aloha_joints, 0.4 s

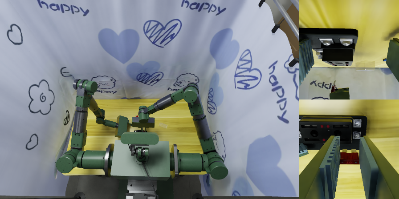R joints -131 -111 162 -105 -35 -50 -84, 269 15 69, -11 1 -99, -1 -100 -1, 18. L joints -34 98 -107 130 -114 46 11, 280 87 21, 0 -80 -60, 100 0 -1, 66. Camera -158 -47 1252, 50 2 -86, 3 -100 -1
[-0.595, 1.704, -1.869, 2.277, -1.987, 0.800, 0.195, 0.77, -2.284, -1.942, 2.829, -1.828, -0.612, -0.867, -1.470, 0.21]

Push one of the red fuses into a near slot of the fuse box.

[-0.605, 1.718, -1.869, 2.280, -1.997, 0.790, 0.205, 0.77, -2.277, -1.966, 2.814, -1.819, -0.596, -0.854, -1.476, 0.04]
